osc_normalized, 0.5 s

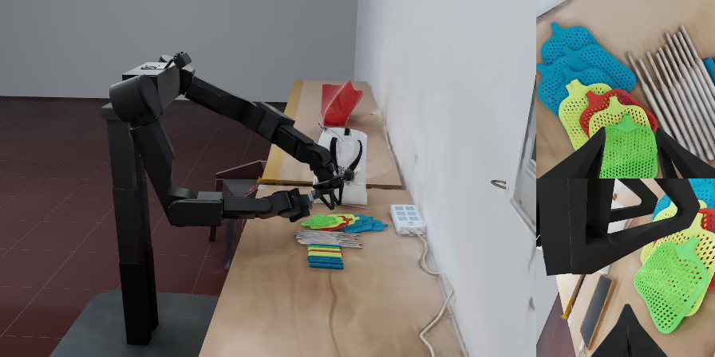R 513 0 77, 46 80 -38, 36 -56 -75, 0. L 609 -5 92, 34 -20 -92, -48 -87 1, 48. Camera 573 -1763 821, -10 93 -34, 99 11 0

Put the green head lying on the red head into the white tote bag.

[0.000, 0.000, 0.000, 0.000, 0.000, 0.000, 1.00, -0.006, -0.034, -0.086, 0.000, 0.011, -0.049, 0.04]
